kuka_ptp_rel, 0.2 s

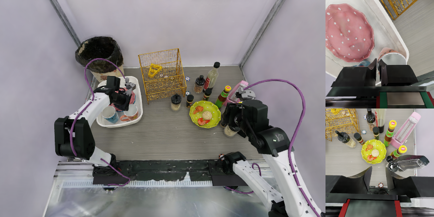R joints 16 37 54 -54 13 10, 199 -280 238, 82 0 -58, 0 -100 0, 43. L joints -6 89 62 -38 11 21, 331 249 99, 40 -24 -89, -50 -87 1, 7. Camera -119 17 849, 51 2 -86, -1 -100 -3

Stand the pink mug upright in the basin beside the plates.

R: GRIP(43.6)
L: PTP_REL {A1 -0.01, A2 -0.11, A3 -0.02, A4 0.04, A5 0.00, A6 -0.01}
L: GRIP(0.0)
